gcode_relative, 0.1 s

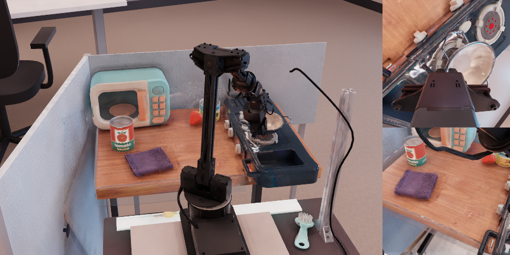R 266 -196 86, 36 -27 -90, 72 -53 44, 6. Camera -747 144 696, 86 -13 -50, -15 -99 0

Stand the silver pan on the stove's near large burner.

G91 G1 X0.4 Y-0.3 Z-3.0 A0.2 B0.3 C0.0 S0.0
